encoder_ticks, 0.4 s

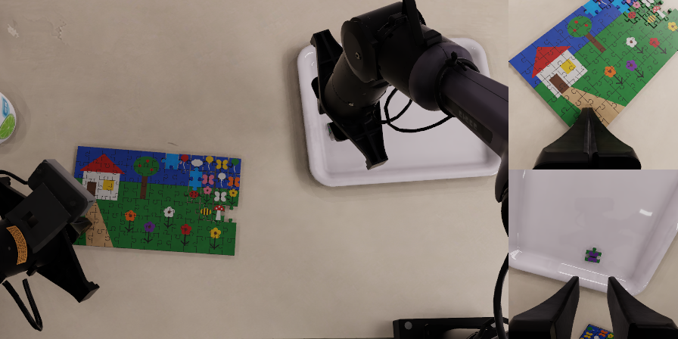R joints 27 109 -60 3 48 90, 286 -162 60, 1 1 -100, -92 -39 -1, 29. L joints -50 84 -8 0 -14 0, 150 136 15, 34 -41 -85, -74 -68 3, 0. Camera -6 4 836, 28 -9 -96, 2 -100 9
2355,3290,1369,2078,2595,3075,29,1476,3006,1962,2046,1894,2045,0

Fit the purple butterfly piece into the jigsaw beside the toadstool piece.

2344,3318,1371,2070,2575,3155,28,1478,3008,1965,2054,1906,2042,0
